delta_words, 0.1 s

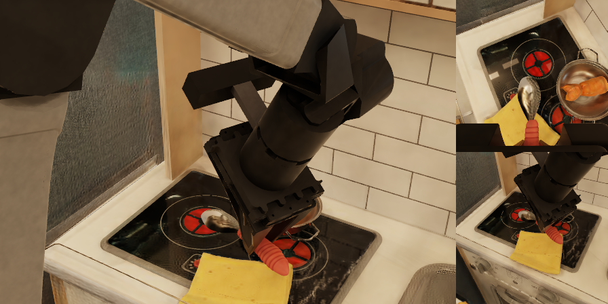R 31 437 534, -30 85 44, 83 1 55, 17. Camera 499, 0 52 85, 100 0 0

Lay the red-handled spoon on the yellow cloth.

R left 3 down 10 near 25 tipaway 2 ccw 19 tipleft 2 close 17
